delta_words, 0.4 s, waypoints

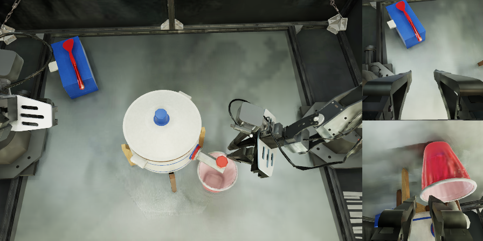R 117 649 238, -68 73 8, -24 -12 -96, 17. L -303 542 302, 8 76 64, 99 -2 -11, 31. Camera 778, 0 90 44, 100 0 0

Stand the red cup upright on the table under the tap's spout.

R right 22 up 63 near 1 tipaway 10 ccw 5 tipright 4 close 17 L right 0 tipaway 0 open 1
